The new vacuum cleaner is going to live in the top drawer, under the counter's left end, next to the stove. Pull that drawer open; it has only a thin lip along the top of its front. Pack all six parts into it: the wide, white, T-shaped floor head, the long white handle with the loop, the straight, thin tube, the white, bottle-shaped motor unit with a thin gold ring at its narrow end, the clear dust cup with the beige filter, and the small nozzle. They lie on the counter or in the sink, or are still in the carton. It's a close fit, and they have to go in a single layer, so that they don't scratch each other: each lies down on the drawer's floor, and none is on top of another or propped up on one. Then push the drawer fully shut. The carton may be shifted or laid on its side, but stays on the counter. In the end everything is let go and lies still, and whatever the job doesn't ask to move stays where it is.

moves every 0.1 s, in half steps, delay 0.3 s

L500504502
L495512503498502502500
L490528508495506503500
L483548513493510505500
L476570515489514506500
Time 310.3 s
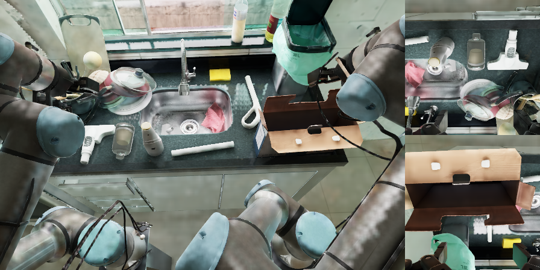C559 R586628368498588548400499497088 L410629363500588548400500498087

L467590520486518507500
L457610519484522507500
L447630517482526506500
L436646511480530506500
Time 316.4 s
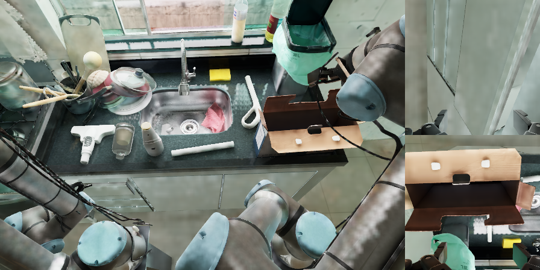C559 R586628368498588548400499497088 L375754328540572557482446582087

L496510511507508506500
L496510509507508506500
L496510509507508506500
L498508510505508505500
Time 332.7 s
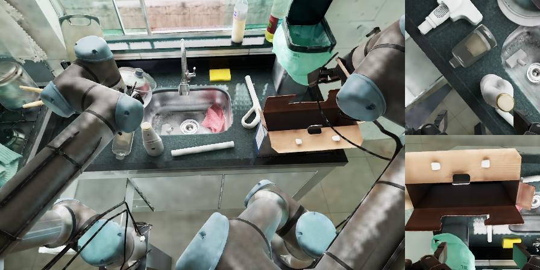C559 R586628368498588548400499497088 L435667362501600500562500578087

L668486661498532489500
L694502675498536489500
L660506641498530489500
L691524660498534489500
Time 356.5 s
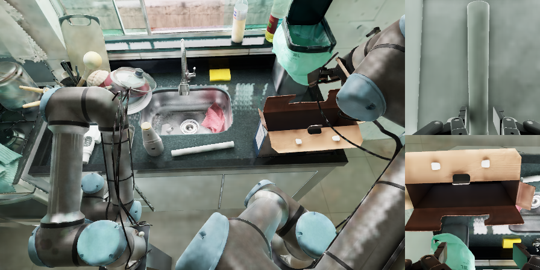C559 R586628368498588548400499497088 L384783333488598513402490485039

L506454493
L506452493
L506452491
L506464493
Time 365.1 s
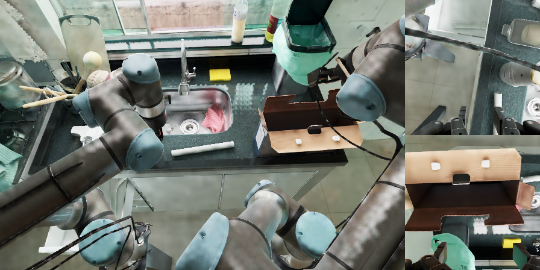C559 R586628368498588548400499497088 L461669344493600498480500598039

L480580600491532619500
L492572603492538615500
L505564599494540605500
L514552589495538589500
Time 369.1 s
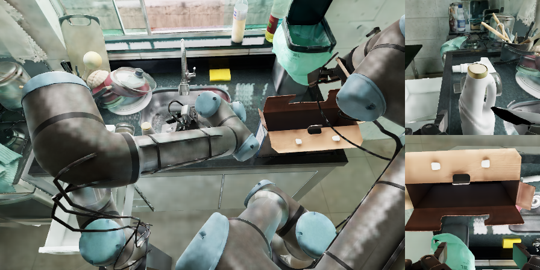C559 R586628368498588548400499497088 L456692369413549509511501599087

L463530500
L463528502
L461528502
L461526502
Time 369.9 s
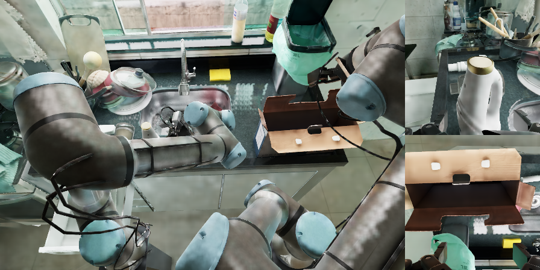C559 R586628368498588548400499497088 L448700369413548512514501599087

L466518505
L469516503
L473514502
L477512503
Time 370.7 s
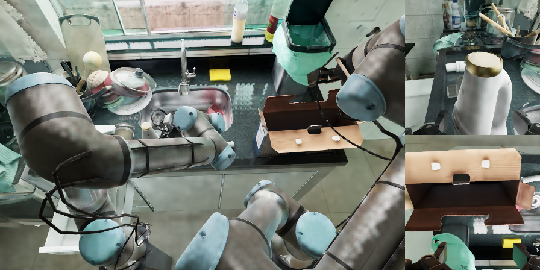C559 R586628368498588548400499497088 L440704370413548512514501599087

L494502501
hold
L498500500502500500460
L498500500502500500460
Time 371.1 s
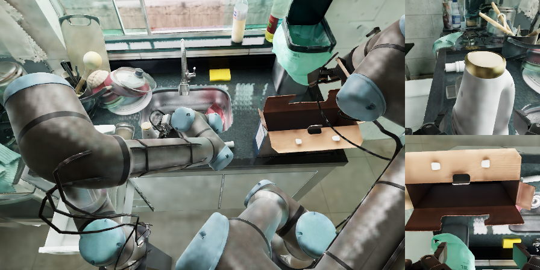C559 R586628368498588548400499497088 L438705371413548512514501599087

L500500498502500500460
L500500498
L500500498500500500460
L502500498500500500460
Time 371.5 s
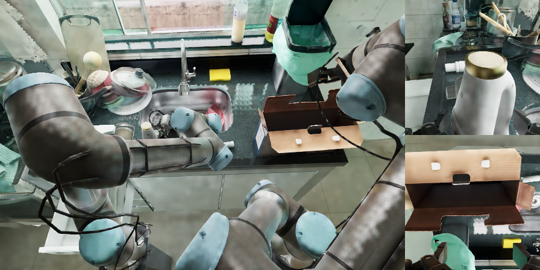C559 R586628368498588548400499497088 L438705371413548513514500599081

L502500498498500500460
hold
hold
hold
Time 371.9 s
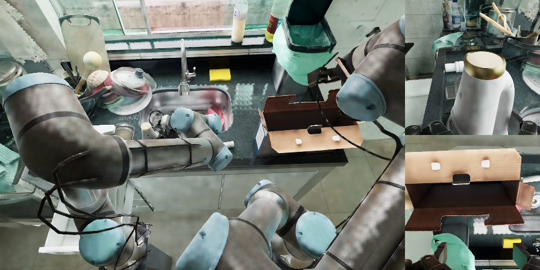C559 R586628368498588548400499497088 L438705371413548513514500599075

hold
L500494502
L500488502
L498480502
L498474502
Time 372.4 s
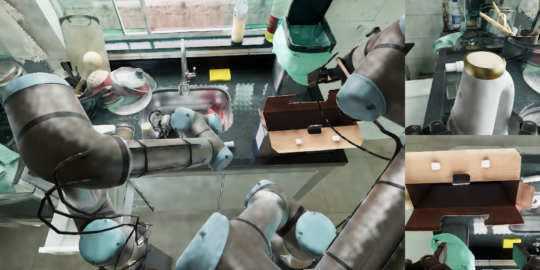C559 R586628368498588548400499497088 L438705370413549512514501599075

L498466502
L498460502
L498456502
L498466502
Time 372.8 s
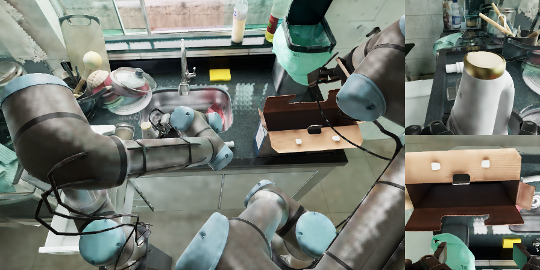C559 R586628368498588548400499497088 L438704370413549512514501599075

L498476502
L498486502
L498492502
L498496502
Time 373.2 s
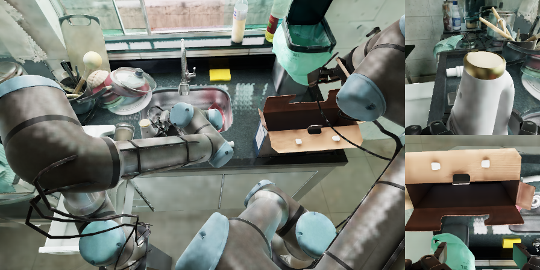C559 R586628368498588548400499497088 L438699370413549512514501599075

hold
hold
hold
hold
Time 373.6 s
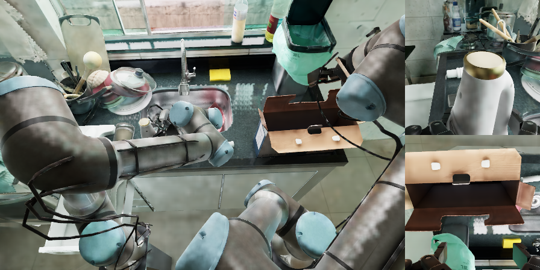C559 R586628368498588548400499497088 L438698370413549512514501599075

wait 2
L492494498501494496490
L473476492499476487490
L446448484497450475490
L420414473497424458490
L400382462497404446490
L392358452499392436490
L395344447502392433490
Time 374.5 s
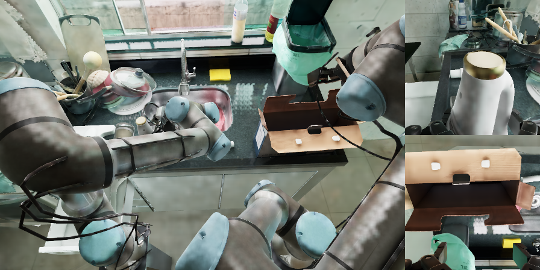C559 R586628368498588548400499497088 L435695370415552505506500600075

L407348447505402438490
L430374456507424450490
L455412470505448466490
L475446482504470480490
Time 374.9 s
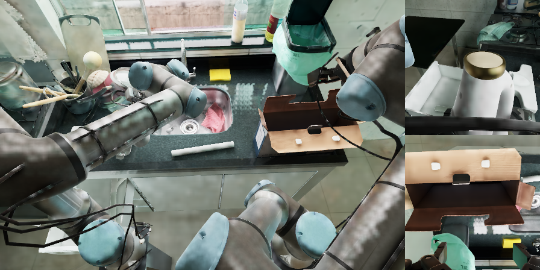C559 R586628368498588548400499497088 L422680365435571472465505593075

L488470491503484488490
L495486495501492494490
L498492498
L500496498
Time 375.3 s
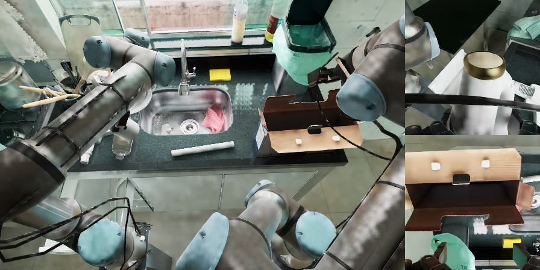C559 R586628368498588548400499497088 L415668361456580460443510582075

hold
hold
hold
hold
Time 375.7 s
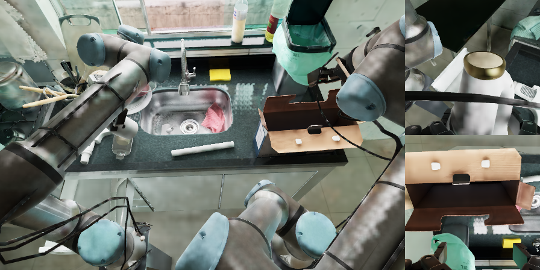C559 R586628368498588548400499497088 L415667361459581459441511580075

hold
L496504499
L481514494503494497490
L460528485504486491490
L434548474508476483490
L408564460513464476490
L385582445518456471490
L368594429523448468490
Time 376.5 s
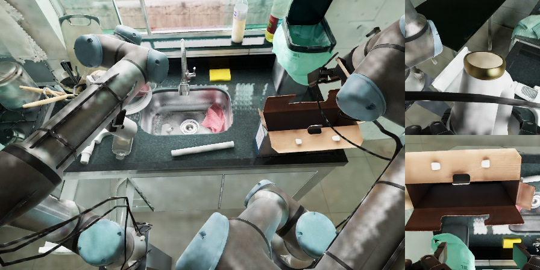C559 R586628368498588548400499497088 L413668360461582459440511579075

L356606410530442466490
L351612394536436465490
L350616378544432467490
L356618363550432468490
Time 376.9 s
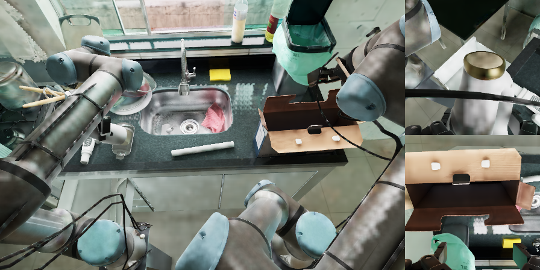C559 R586628368498588548400499497088 L400677354478589459428514569075

L365614350555432473490
L379610341560432480490
L395602334560434486490
L413594334561436493490
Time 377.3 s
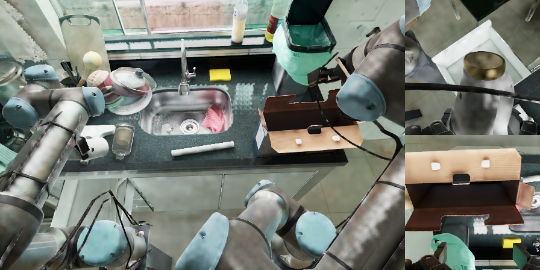C559 R586628368498588548400499497088 L382690340501596472414515549075

L431586336559440500490
L450576344554446506490
L466564354549452511490
L479554371544458514490
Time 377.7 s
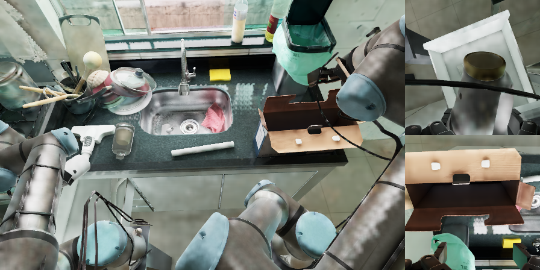C559 R586628368498588548400499497088 L368703321513599498405513527075

L489544389536464514490
L497534411530470513490
L502524435520478510490
L503516460513486507490
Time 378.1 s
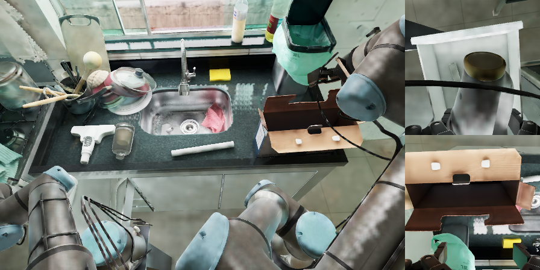C559 R586628368498588548400499497088 L363711303507597522401506509075

L503510476507492504490
L501506488503496503490
L501502494
hold
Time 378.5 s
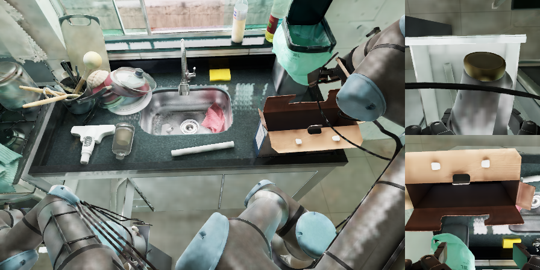C559 R586628368498588548400499497088 L363714295500595531400501499075

hold
hold
hold
hold
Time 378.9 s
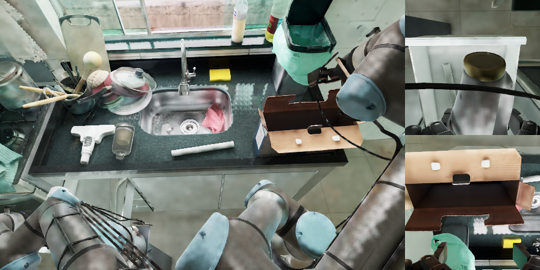C559 R586628368498588548400499497088 L363715294499595532400500498075

hold
L498502502
L492510507
L484520515
L477532524
L469546532498500500490
L463560541
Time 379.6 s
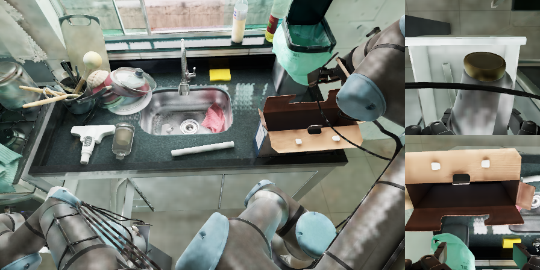C559 R586628368498588548400499497088 L363715294499595533400500497075

L459574546496502501490
L460588551
L462600553495502503490
L468608552
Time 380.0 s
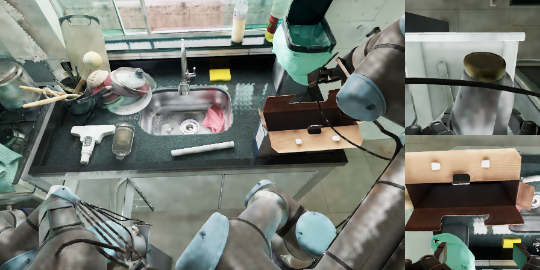C559 R586628368498588548400499497088 L359720297499595532400500497075

L475616550495500503490
L482620545
L491622541497500503490
L499620535497502503490
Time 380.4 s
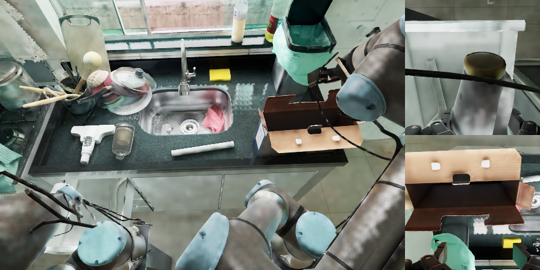C559 R586628368498588548400499497088 L354731304498595531400499498075

L507614526
L512606519497502503490
L518596512
L519586508497500503490
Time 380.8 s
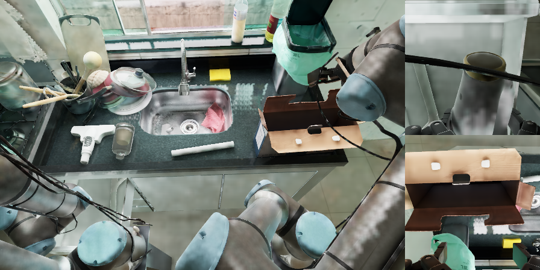C559 R586628368498588548400499497088 L353745309497596529400497498075

L520572504
L518558502
L515542499
L511526498
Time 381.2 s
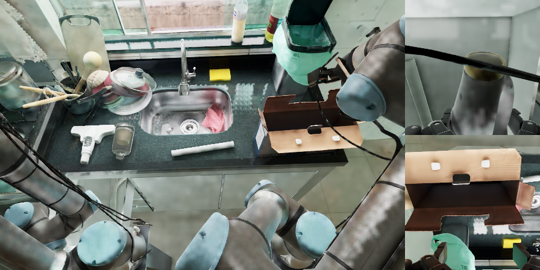C559 R586628368498588548400499497088 L354757311496596528400496498075

L506514499
L504508499
L502504500
hold
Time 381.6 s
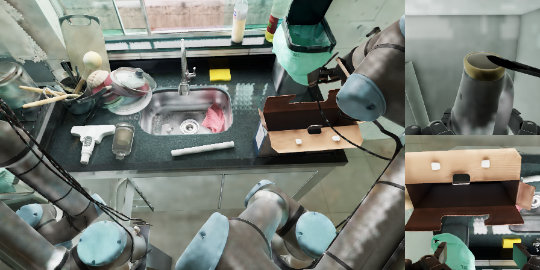C559 R586628368498588548400499497088 L356763311495596528400495498075

hold
hold
L500508510502502502490
L498514520503502503490
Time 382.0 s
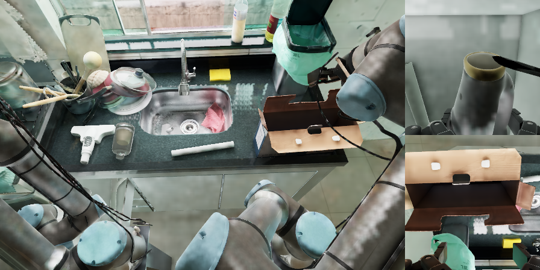C559 R586628368498588548400499497088 L356763311495596528400495498075

L498520528507502504490
L498520530507500504490
L497520534509500504490
L498520538509500504490
L497520540511500504490
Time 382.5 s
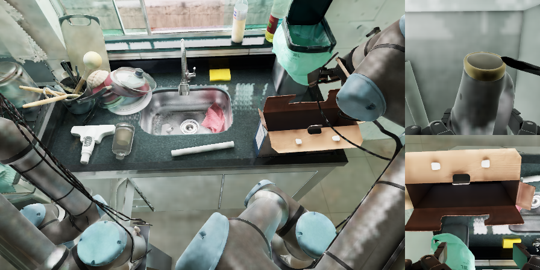C559 R586628368498588548400499497088 L356765312494596529400494499075

L497520540511500504490
L497520542511500504490
L497518544511502504490
L496518546511502504490
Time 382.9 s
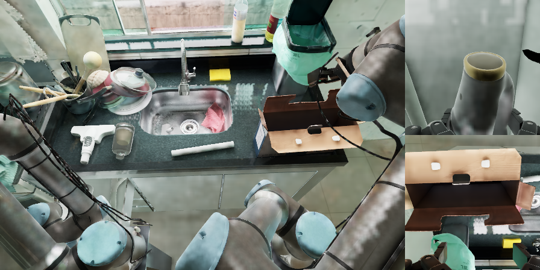C559 R586628368498588548400499497088 L356768317493594533400493498075

L497516544511502504490
L496516546511500504490
L496516546511500506490
L496516548511500506490
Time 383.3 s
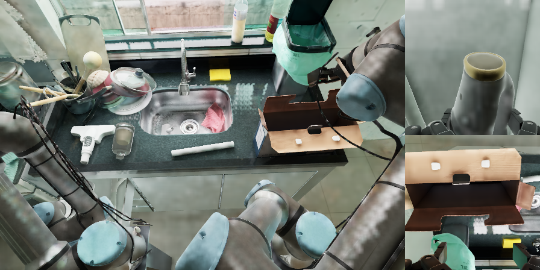C559 R586628368498588548400499497088 L355770322491593537400491499075

L494514546509500506490
L494514546509500506490
L492514545509500506490
L492514547511500506490
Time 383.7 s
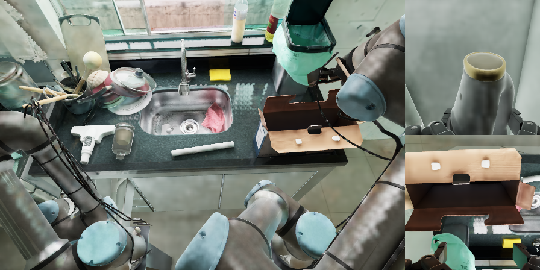C559 R586628368498588548400499497088 L355772327489591541401489498075

L492512545511500506490
L492512545511500506490
L492512545511500506490
L492512547511500506490
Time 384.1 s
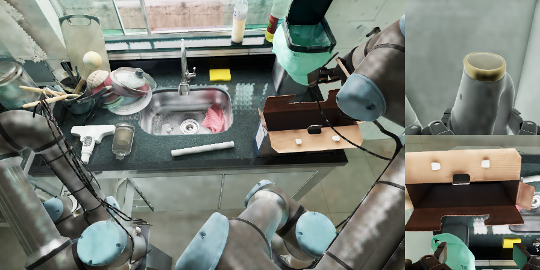C559 R586628368498588548400499497088 L354774332487589544401486498075

L492512545509500506490
L490512545511500506490
L490514545511500506490
L490514547513500507490
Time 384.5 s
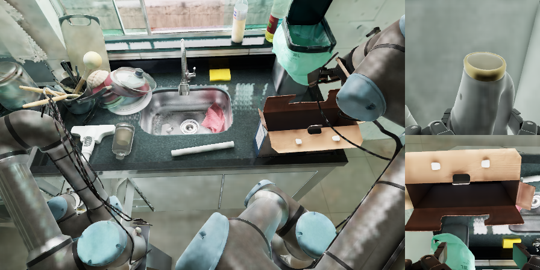C559 R586628368498588548400499497088 L354775338485586548401484497075

L490514545513500507490
L486514544512500509490
L483516541512500513490
L479518540509498514490
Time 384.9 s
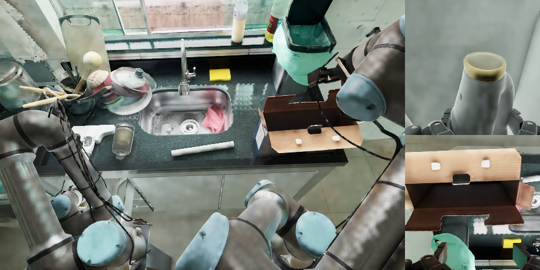C559 R586628368498588548400499497088 L353777343482584552402481497075

L480516535508498512490
L484518525506498510490
L488518518505500505490
L492518510
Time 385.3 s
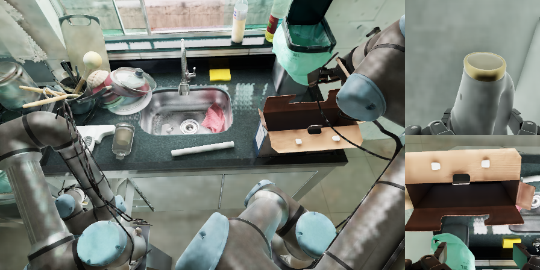C559 R586628368498588548400499497088 L351779348479580555403477496075

L494518507
L497512503
L498508502
L498504502500500500514
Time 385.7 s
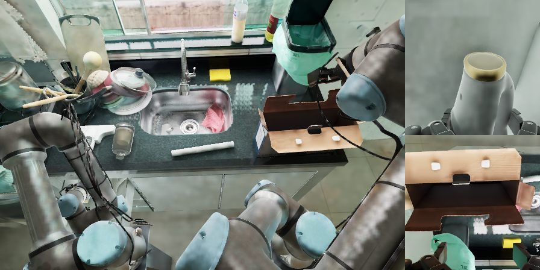C559 R586628368498588548400499497088 L349781350476579557403475495075

L498500502500500500512
L498500502500500500512
L498500500500500500512
L498500500500498500512
